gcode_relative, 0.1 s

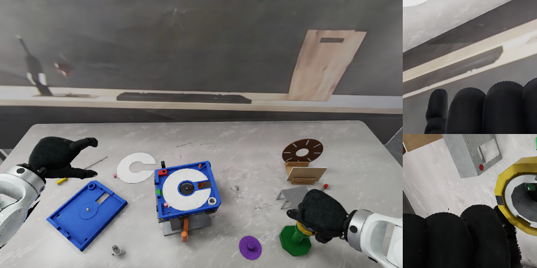R 349 -308 131, 6 -10 -99, -83 -56 0, 56, tips -15 -113 191, 1 -183 200, 2 -129 114, 45 -151 89, 21 -128 75. L 474 315 225, 38 -36 -85, 92 17 34, 68, tips -51 114 210, -45 192 197, -16 130 115, -2 131 104, 11 127 97. Camera 86 -10 711, 72 0 -70, 1 -100 1

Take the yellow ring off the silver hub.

T1 G91 G1 X-0.2 Y0.2 Z-2.8 A0.0 B0.0 C0.0 S43.0
T2 G91 G1 X0.0 Y0.0 Z0.0 A0.0 B0.0 C0.0 S70.5
